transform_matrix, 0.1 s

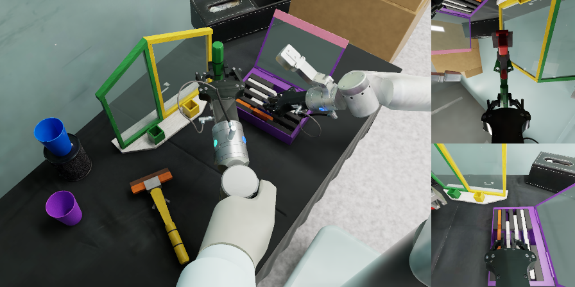R 477 -138 60, 74 5 -67, 6 -100 -1, 19. L 530 19 288, 72 -68 9, 69 73 0, 22. Camera 213 419 840, 33 -40 -86, -78 -63 0
right matrix: 0.666 0.062 0.744 0.477 0.032 -0.998 0.055 -0.138 0.746 -0.013 -0.666 0.060; gripper: 0.019
left matrix: 0.060 0.688 0.724 0.530 -0.063 0.726 -0.685 0.019 -0.996 -0.005 0.087 0.288; gripper: 0.022

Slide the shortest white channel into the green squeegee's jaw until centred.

right matrix: 0.668 0.062 0.741 0.475 0.034 -0.998 0.053 -0.139 0.743 -0.010 -0.669 0.050
left matrix: 0.060 0.687 0.724 0.530 -0.064 0.726 -0.684 0.020 -0.996 -0.005 0.087 0.288; gripper: 0.000
